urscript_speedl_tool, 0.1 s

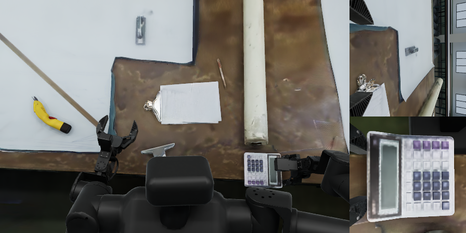R 446 1244 159, -18 98 1, 6 0 100, 75. L -217 1117 362, 18 29 94, 98 1 -19, 108. Camera 1255, -1 95 31, 100 1 0

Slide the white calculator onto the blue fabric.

speedl(in_tool([0.127, -0.003, 0.017, -0.02, 0.15, -0.05]), a=5) # right
rq_move(76) # right
speedl(in_tool([0.000, 0.000, 0.000, 0.00, 0.00, 0.00]), a=5) # left
rq_move(0) # left
